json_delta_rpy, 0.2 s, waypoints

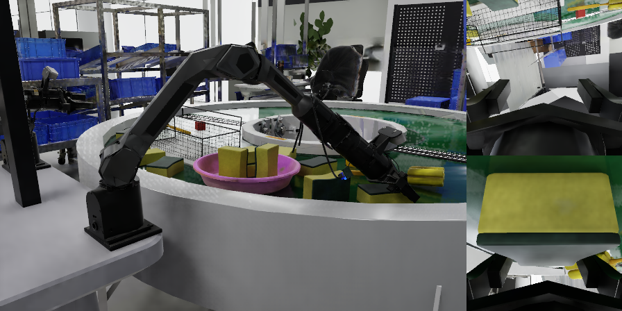R 531 -584 31, 64 -42 -64, 55 84 0, 72. L 182 272 176, 98 -16 -11, 17 97 17, 85. Camera -315 -960 327, 65 72 -25, 74 -67 0

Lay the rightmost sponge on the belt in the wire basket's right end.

{"right": {"position": {"x": 2.1, "y": 2.0, "z": 3.5}, "rotation": {"roll": 0.1, "pitch": -0.8, "yaw": 0.5}, "grip": 0.42}}
